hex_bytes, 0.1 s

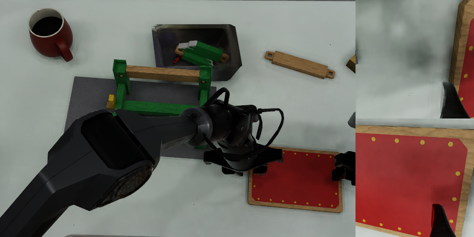R 329 915 279, -34 94 3, 94 34 -9, 37. L 143 917 294, 33 94 -4, 94 -33 -9, 33. Camera 955, 0 92 40, 100 0 0

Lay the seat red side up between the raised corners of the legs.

8008008008008008009EF7FE7FA804800800800A9B
